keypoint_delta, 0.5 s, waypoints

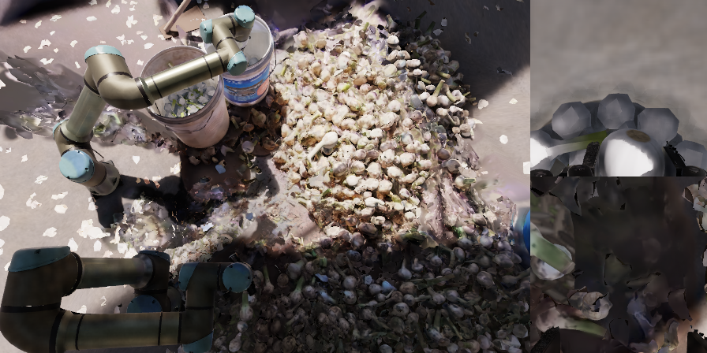R -74 1149 -47, 0 100 0, -52 0 85, 87. L -156 1192 849, -27 96 6, 0 -6 100, 46. Camera 1352, 0 96 26, 100 0 0

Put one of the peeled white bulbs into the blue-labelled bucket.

R500500500497500504502500496 L497512498497498518497500482
